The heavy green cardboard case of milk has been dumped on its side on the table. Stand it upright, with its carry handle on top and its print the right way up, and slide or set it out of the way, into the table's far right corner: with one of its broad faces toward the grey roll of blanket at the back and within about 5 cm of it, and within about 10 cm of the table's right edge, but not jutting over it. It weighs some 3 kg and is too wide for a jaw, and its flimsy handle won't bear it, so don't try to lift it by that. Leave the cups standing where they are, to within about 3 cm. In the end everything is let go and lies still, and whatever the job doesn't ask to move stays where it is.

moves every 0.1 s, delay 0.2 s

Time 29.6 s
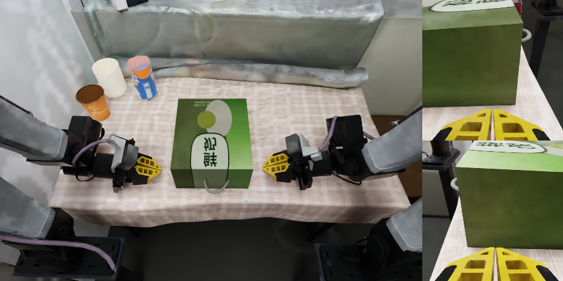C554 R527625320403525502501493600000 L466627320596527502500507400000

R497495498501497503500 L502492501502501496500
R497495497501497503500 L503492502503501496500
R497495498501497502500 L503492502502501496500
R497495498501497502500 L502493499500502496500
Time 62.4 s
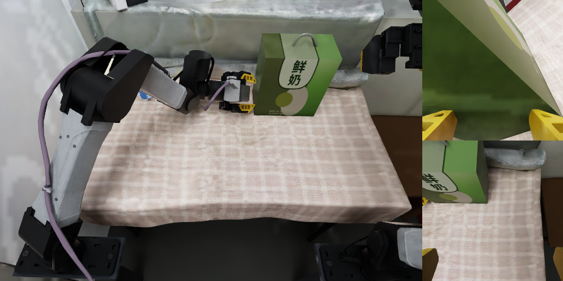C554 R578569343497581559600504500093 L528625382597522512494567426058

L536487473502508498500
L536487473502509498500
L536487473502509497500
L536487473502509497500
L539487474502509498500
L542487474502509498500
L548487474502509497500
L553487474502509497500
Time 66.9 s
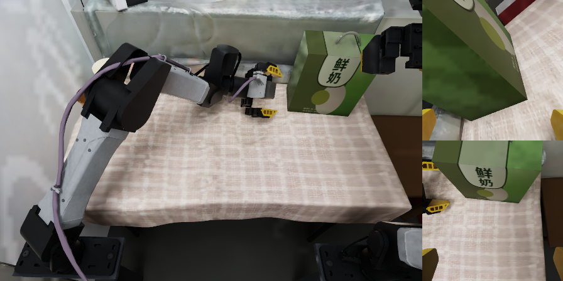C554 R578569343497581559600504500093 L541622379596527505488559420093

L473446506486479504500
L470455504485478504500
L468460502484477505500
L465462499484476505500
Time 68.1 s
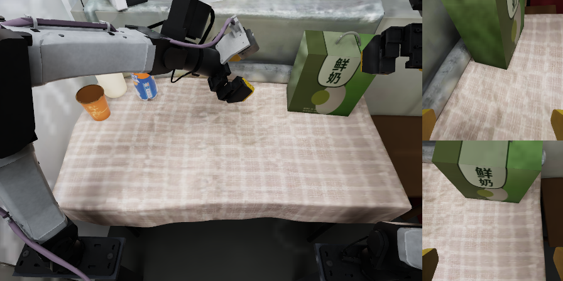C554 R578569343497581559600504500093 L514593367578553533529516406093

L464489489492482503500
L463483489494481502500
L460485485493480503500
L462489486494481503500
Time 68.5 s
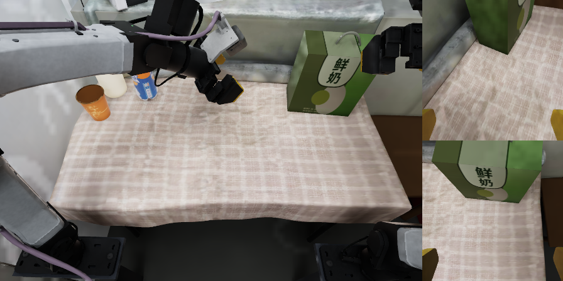C554 R578569343497581559600504500093 L504592362570561538542508410093

L461488486495480502500
L460492484494480503500
L459495483494481503500
L471493491498485502500
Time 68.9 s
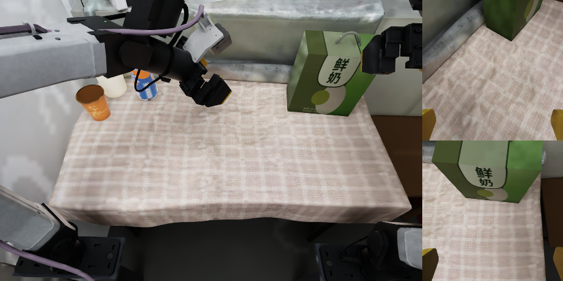C554 R578569343497581559600504500093 L494590355561567542555502416093

L474495493499487502500
L475499492498487503500
L474500490497488503500
L477497492499489502500
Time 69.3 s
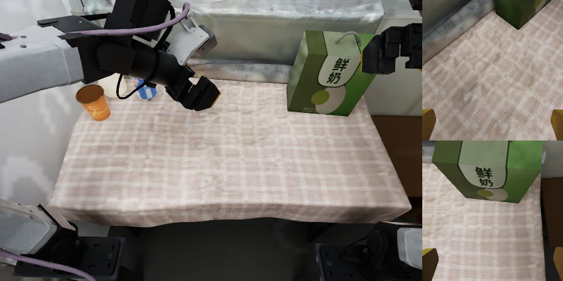C554 R578569343497581559600504500093 L489589352557569545562501421093

L479496494500490501500
L481497494500491502500
L484498496500492502500
L484498496500492502500
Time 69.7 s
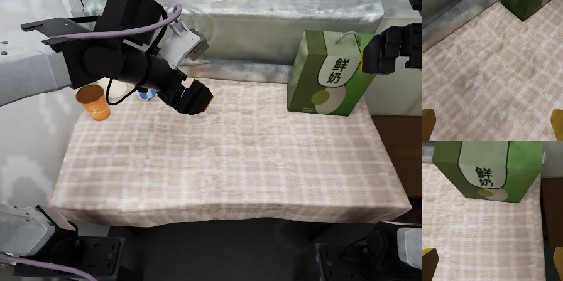C554 R578569343497581559600504500093 L485589349554571546566499425093

L484499495500493502500
L483499494500493502500
L484498495500493501500
L486498497501494501500
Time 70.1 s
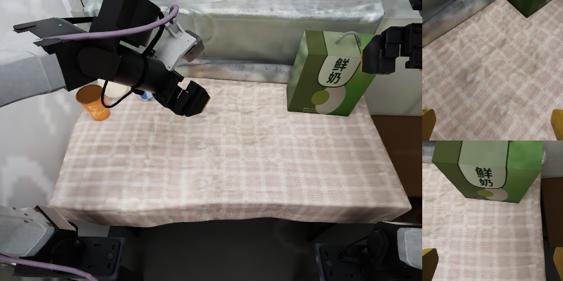C554 R578569343497581559600504500093 L483589348552572547568499427093

L488498498501494501500
L488499499501495502500
L489499499501495502500
L489498499501495501500
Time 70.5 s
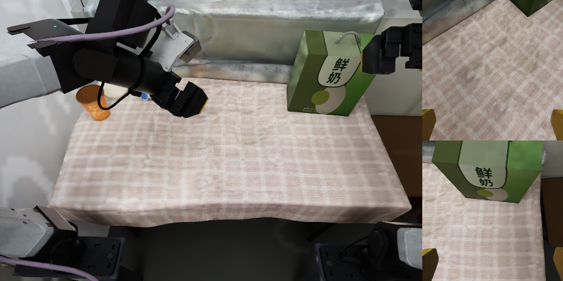C554 R578569343497581559600504500093 L483589348551572547569498428093

L489498499501495501500
L489498499501495501500
L490498499501495501500
L490498499501496502500
L489498499502496502500
L490498499502496501500
L490498499502496501500
L490497499502496501500
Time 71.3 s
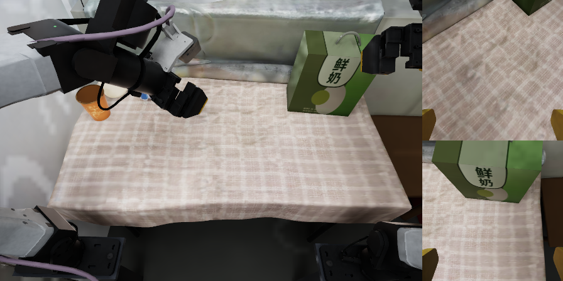C554 R578569343497581559600504500094 L482589347551572547570498428093

L490496500502496501500
L490496500502496501500
L490496500502495501500
L490496500502495501500
L490496500502496501500
L491496500502496501500
L491496500502496501500
L490496500502496501500
L490496500502496501500
L491496500502496501500
L490496500502496501500
L490496500502496501500
L490496500502496501500
L490496500502495501500
L490496500502495501500
L492498500502496501500
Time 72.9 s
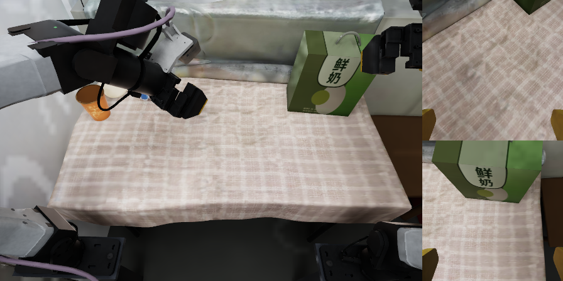C554 R578569343497581559600504500094 L482589347550572548570498428093

L493500499501497501500
L493500499501497501500
L493499500501497501500
L494499500501497501500
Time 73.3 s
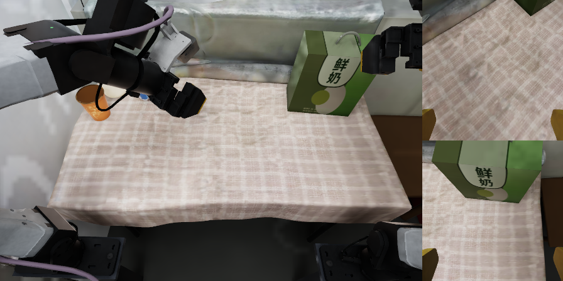C554 R578569343497581559600504500094 L482589347550572548570499429093

L494499500501497501500
L494499500501497501500
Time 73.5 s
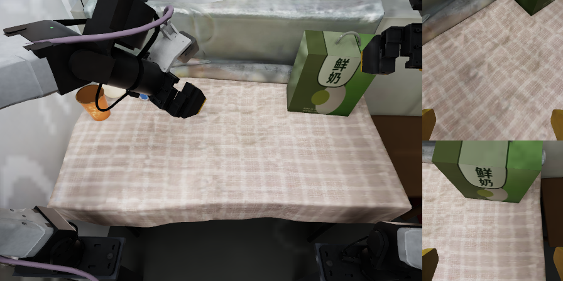C554 R578569343497581559600504500094 L482589347550572549571499429093

done
